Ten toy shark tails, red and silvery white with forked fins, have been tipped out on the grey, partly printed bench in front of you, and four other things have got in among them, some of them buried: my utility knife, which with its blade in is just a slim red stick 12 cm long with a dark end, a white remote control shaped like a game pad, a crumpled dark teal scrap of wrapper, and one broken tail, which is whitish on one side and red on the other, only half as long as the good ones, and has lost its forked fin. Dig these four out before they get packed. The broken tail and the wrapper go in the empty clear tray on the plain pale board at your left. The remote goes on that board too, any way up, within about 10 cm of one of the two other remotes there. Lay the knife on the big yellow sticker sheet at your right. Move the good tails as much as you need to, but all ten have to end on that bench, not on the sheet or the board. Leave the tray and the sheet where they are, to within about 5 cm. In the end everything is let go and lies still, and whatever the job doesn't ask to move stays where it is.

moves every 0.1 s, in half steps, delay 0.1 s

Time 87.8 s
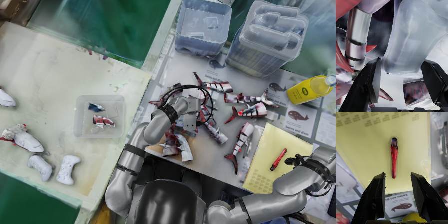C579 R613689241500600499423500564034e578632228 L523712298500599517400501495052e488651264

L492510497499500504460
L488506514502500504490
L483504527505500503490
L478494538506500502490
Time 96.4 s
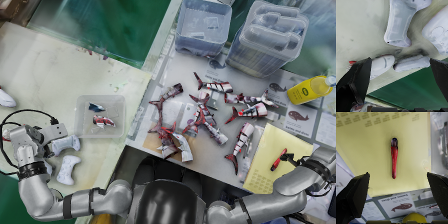C579 R613689241500600499423500564079e578632228 L393688258484598492547500412079e423638219

hold
hold
hold
hold
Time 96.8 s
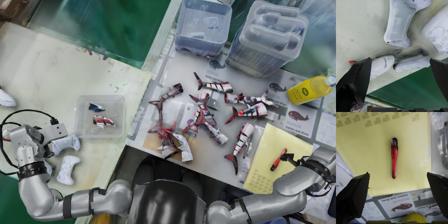C579 R613689241500600499423500564079e578632228 L393688258484598492547500412079e423638219

hold
hold
hold
hold
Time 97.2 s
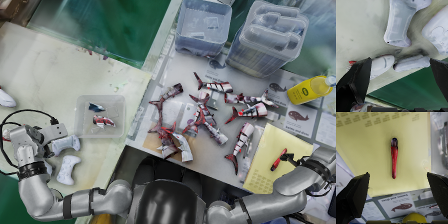C579 R613689241500600499423500564079e578632228 L393688258484598492547500412079e423638219

done
